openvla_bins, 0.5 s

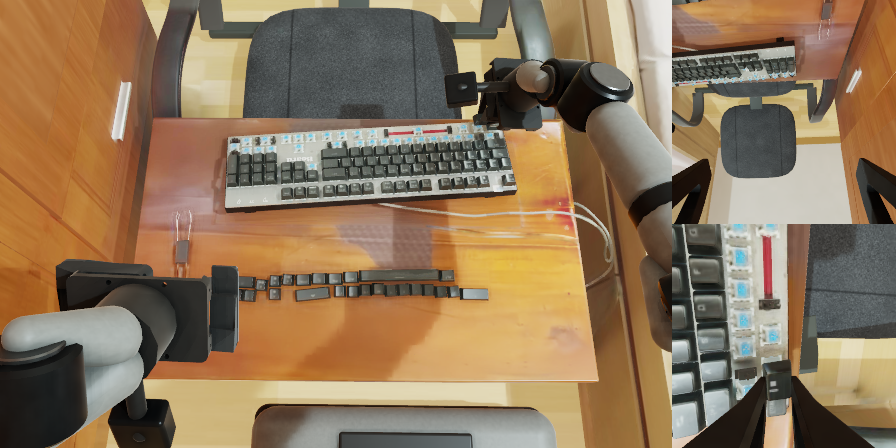R 230 -166 901, -25 18 95, -6 -98 17, 15. L -144 48 518, 1 -26 97, -100 -4 0, 89. Camera 852, -1 -34 -94

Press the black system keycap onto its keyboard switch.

129 130 135 128 128 128 24 128 128 128 128 128 128 253
